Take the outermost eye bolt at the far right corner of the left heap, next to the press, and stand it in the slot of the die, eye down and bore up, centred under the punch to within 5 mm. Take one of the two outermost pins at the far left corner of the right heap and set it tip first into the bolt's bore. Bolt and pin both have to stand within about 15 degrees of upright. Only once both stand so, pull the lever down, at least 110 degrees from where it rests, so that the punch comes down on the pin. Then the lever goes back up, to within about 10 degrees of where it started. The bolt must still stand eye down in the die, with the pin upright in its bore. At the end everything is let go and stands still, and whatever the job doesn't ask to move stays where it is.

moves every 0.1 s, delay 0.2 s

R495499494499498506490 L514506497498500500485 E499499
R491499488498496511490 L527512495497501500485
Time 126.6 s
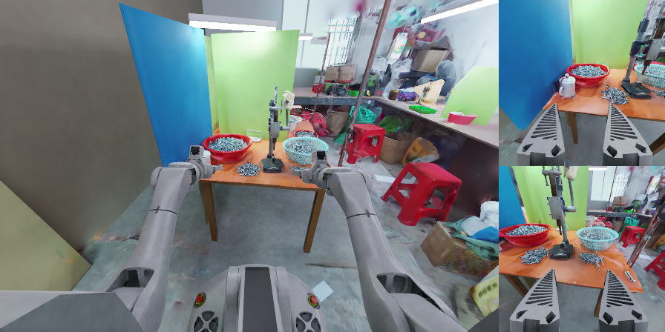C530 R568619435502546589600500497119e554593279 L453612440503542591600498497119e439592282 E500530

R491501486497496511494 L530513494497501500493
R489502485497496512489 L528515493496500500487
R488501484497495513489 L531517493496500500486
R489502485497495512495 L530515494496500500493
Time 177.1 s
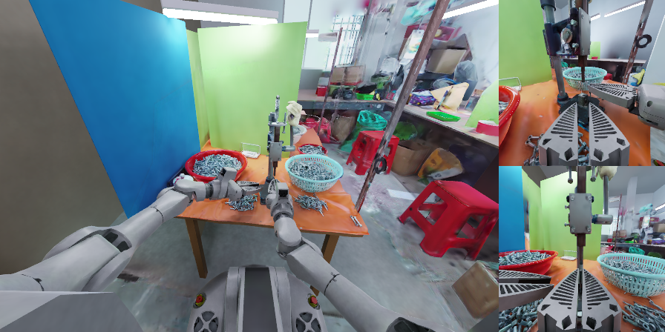C530 R531624428500505600600502500006e563601263 L516629422582529550553497415025e423572301 E500530

R501498501
R501498501
hold
hold
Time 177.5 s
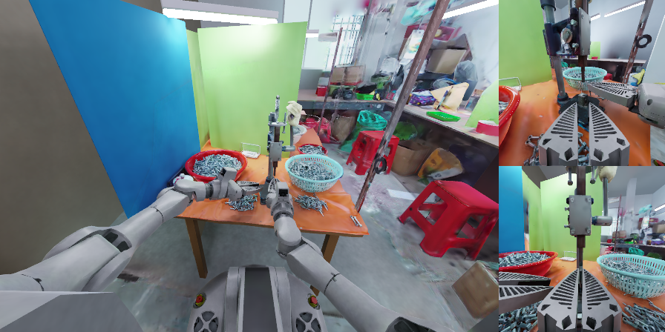C530 R531623428500504600600502500006e563601264 L516629422582529550553497415025e423572301 E500530

hold
R501501505
R501502509
R500502510
R499501509501500501500
R499501508
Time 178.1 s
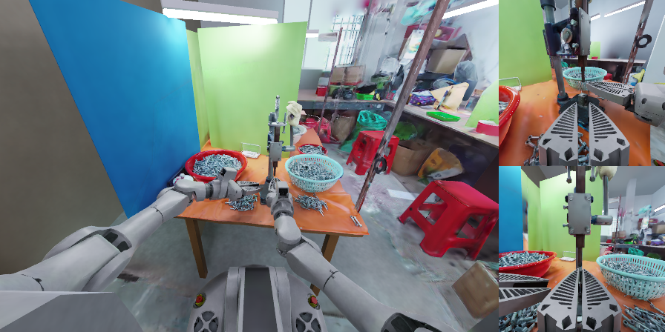C530 R532623430501504600600501499006e563600265 L516629422582529550553497415025e423572301 E500530

R499501507
R499501507501499500500
R499502507
R499501506
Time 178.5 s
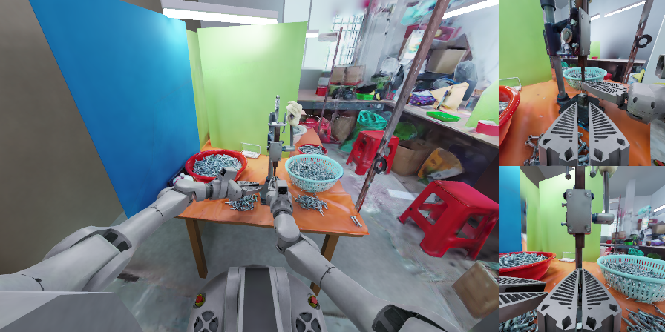C530 R532624433501503600600502499006e561599268 L516629422582529550553497415025e423572301 E500530

R498500503
R498501501
R498501500
R498501500
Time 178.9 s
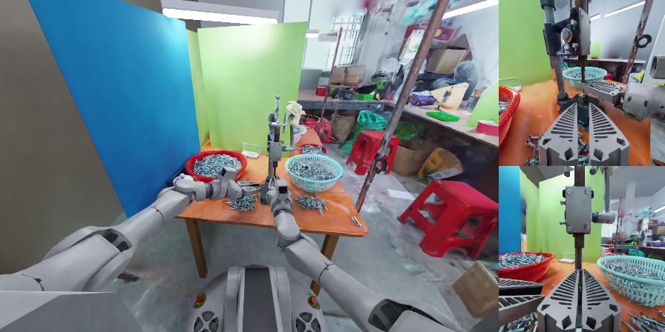C530 R532624435501502600600501499006e560599270 L516629422582529550553497415025e423572301 E500530

hold
R498501500
hold
hold
hold
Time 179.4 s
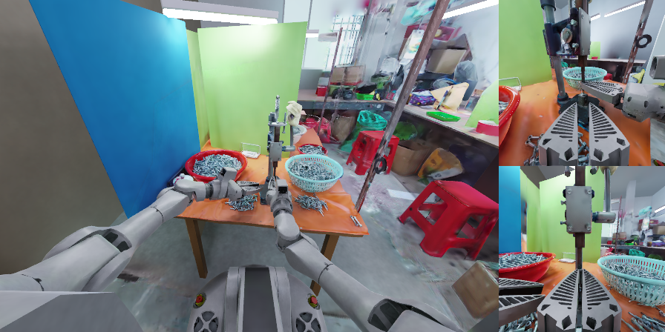C530 R532624435500502600600501500006e560599270 L516629422582529550553497415025e423572301 E500530

hold
R500502500
R499504501
R499504501
R499504500
R499502499
hold
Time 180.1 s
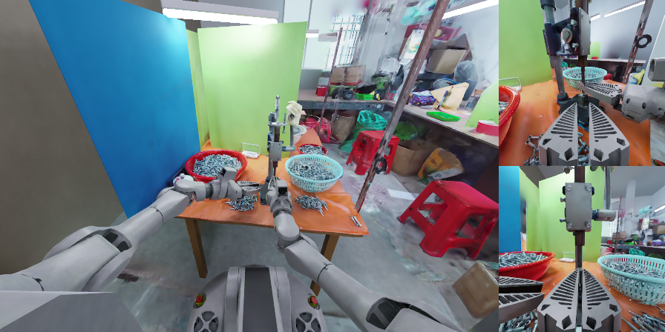C530 R532625435501502600600502499006e559599271 L516629422582529550553497415025e423572301 E500530

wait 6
R499501500
hold
R499502501
R500502501
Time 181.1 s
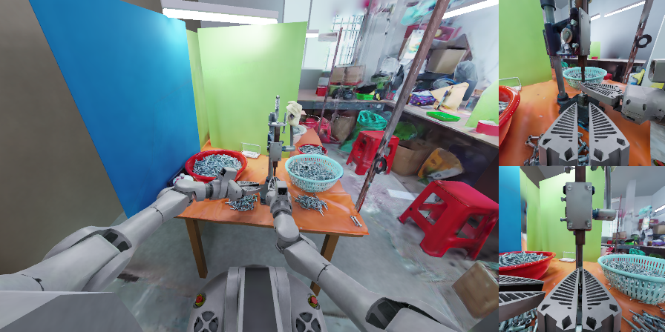C530 R531626435500502600600502500006e559599271 L516629422582529550553497415025e423572301 E500530

R500503501
R499502501
R499501501
hold
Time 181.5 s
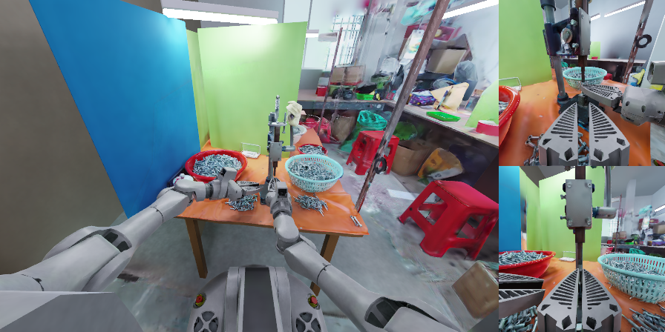C530 R532627435500502600600502500006e559598271 L516629422582529550553497415025e423572301 E500530

hold
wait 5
R500500499502500500500
R500501499503500500500
R500501499503500500500
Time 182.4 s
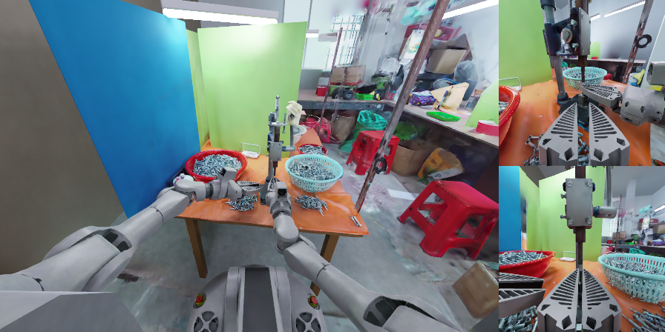C530 R531627435500502600600502500006e558598272 L516629422582529550553497415025e423572301 E500530

R500500499504500500500
R500500499504500500500
R500501499504500500500
R500501499503500500500
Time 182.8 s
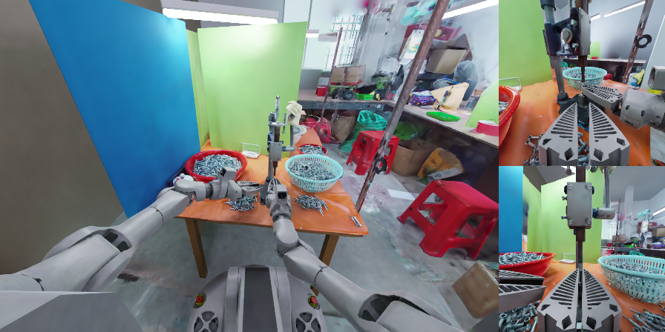C530 R531627435500497600600502500006e556597273 L516629422582529550553497415025e423572301 E500530

R500501499503500500500
R499501499503500500500
R499501500503500500500
R499500500504500500500
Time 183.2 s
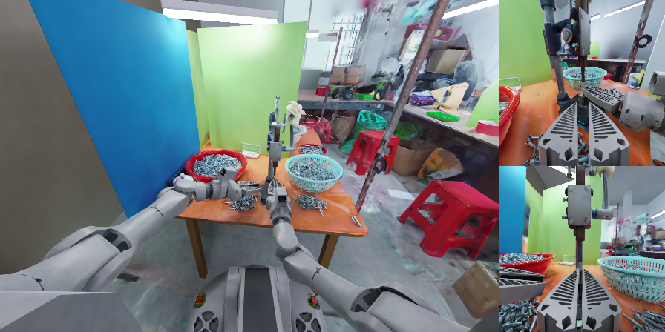C530 R532628435500493600600502500006e553595277 L516629422582529550553497415025e423572301 E500530

R499500500504500500500
R499499501
R499499502
R501500501
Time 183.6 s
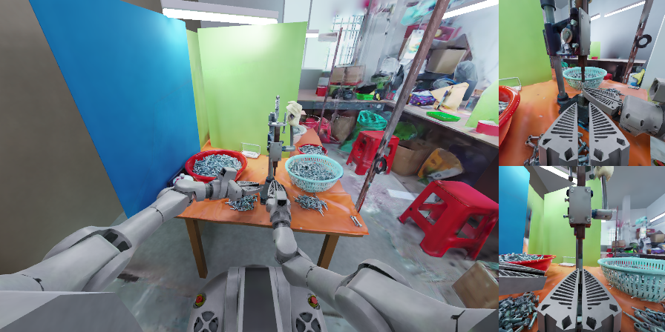C530 R531629434500489599600501500006e546590283 L516629422582529550553497415025e423572301 E500530

R501501501
R501502501
R501503500
R501503500
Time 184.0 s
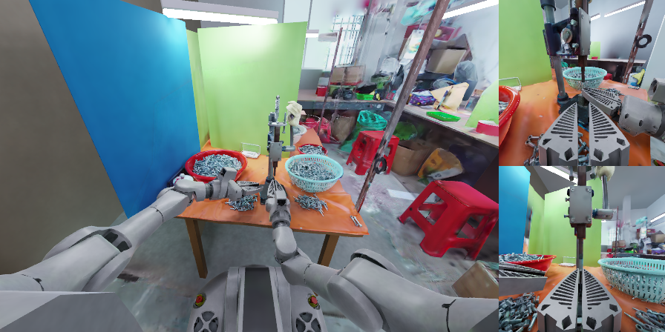C530 R531629435500489599600501500006e544588286 L516629422582529550553497415025e423572301 E500530

R501502500
R501502500
R501502500
R501502500
R501502500
R501502501
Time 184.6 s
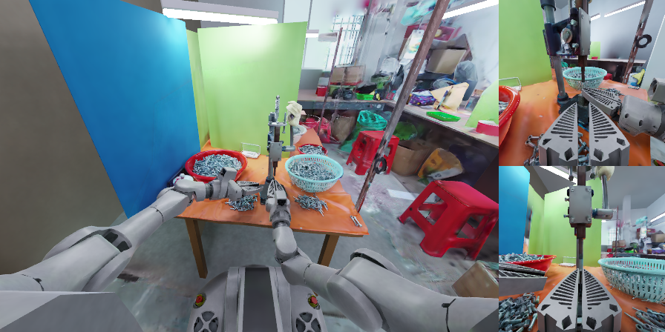C530 R531629435500489599600501500006e544588286 L516629422582529550553497415025e423572301 E500530

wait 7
R500500501500500500500
hold
R500500501500500500514
R500500500500500500514
R500499500500500500510
R500498500
R500498500
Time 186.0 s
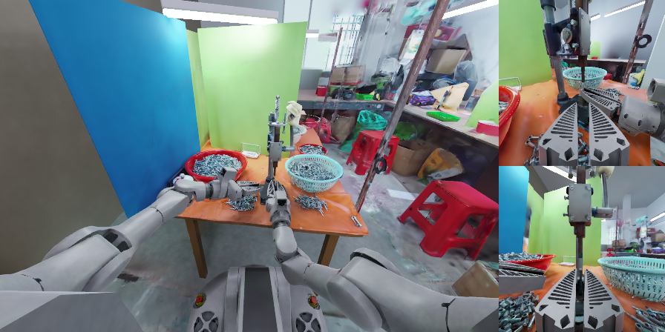C530 R531630435500490600600501500017e544588286 L516629422582529550553497415025e423572301 E500530

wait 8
R500499494
R500499491
R499501491
R501506489e523521471
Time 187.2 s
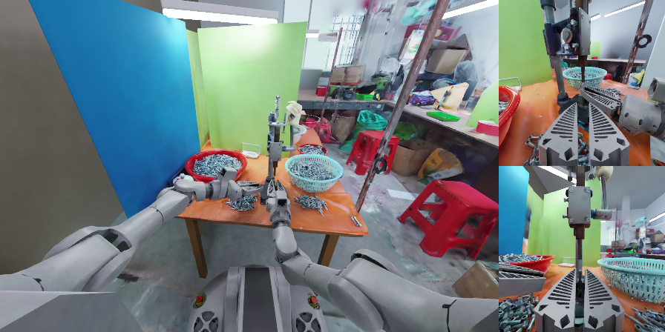C530 R532628434501488599600502500018e545589285 L516629422582529550553497415025e423572301 E500530

R501507491
R502506492
R501503493
R501504492
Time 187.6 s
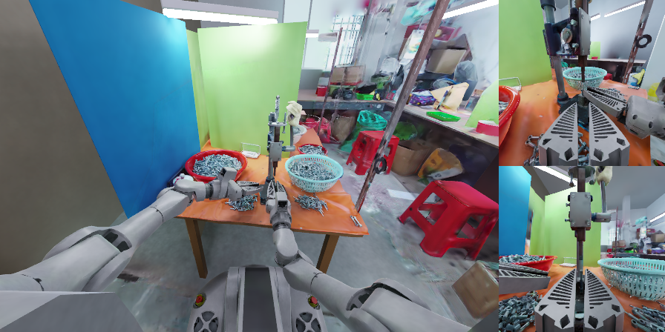C530 R531628431500489599600502500018e551595276 L516629422582529550553497415025e423572301 E500530

R501504493
R501504493
R501504493
R500504496
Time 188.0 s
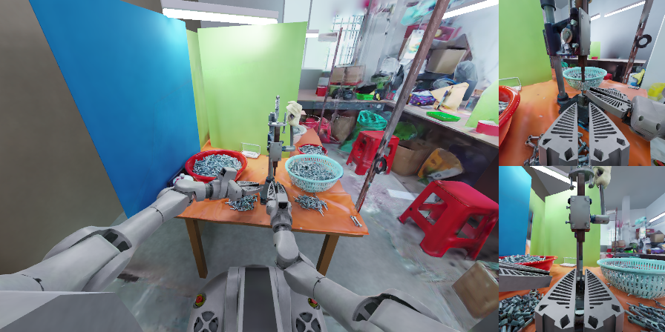C530 R531628429500489599600502500018e554597273 L516629422582529550553497415025e423572301 E500530

R500504498
R500504499
R500504499
R499503500
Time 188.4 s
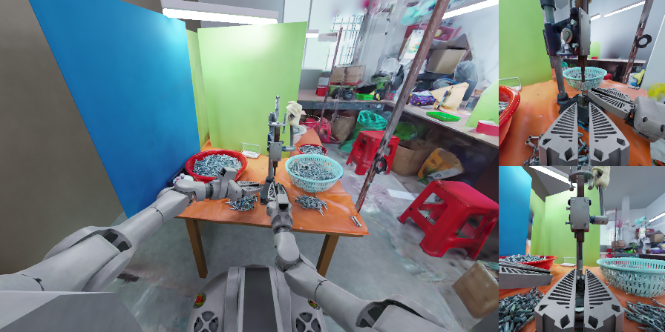C530 R532628428500489599600502500018e554598271 L516629422582529550553497415025e423572301 E500530

R499503500
R500502500
R500501500
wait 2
R509493500497499500500
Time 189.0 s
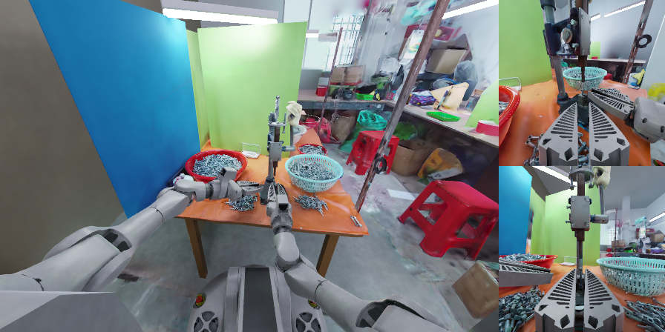C530 R531628427500490599600502500018e556598270 L516629422582529550553497415025e423572301 E500530

R512483495494497500500
R521475491490495499500
R515481490492495499500
R518473492491494499500
R522464495488492500500
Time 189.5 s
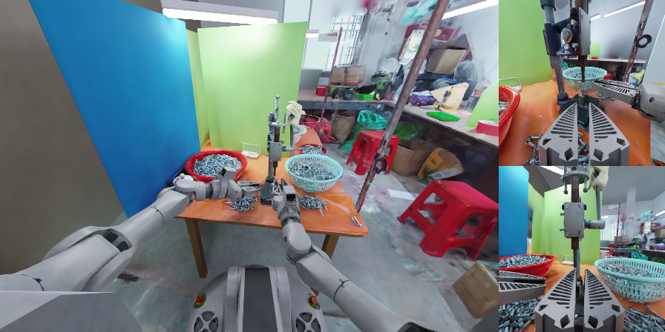C530 R536621426496498600600501504018e569601262 L516629422582529550553497415025e423572301 E500530

R525452501489491500500
R520452505491490500500
R518451510493490501500
R519447514494491502500e524483532
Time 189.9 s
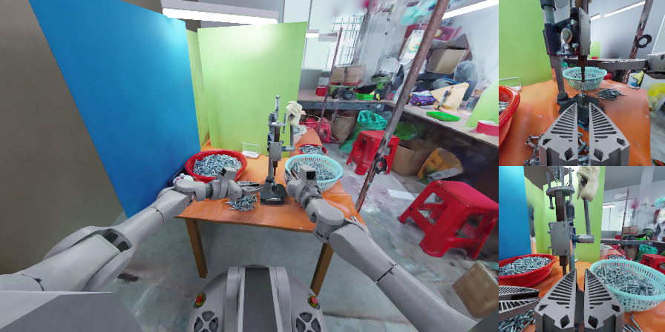C530 R546607426486513598599504513018e586599260 L516629422582529550553497415025e423572301 E500530

R519446515494491502500e520480538
R517446514494491502500
R519445515494491502500
R521444516494491502500
